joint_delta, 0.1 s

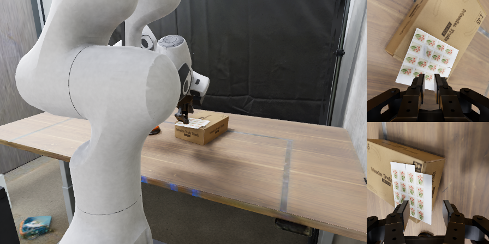R joints 2 12 5 -154 1 202 51, 532 -177 134, 58 9 -81, -82 2 -58, 42. L joints -16 26 -15 -114 -33 160 -68, 594 -116 158, 20 -45 -87, 35 -79 49, 14. Camera -298 -520 427, 86 38 -34, 40 -92 0

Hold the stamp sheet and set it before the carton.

R509515497506514514496499 L497512501508491509495500
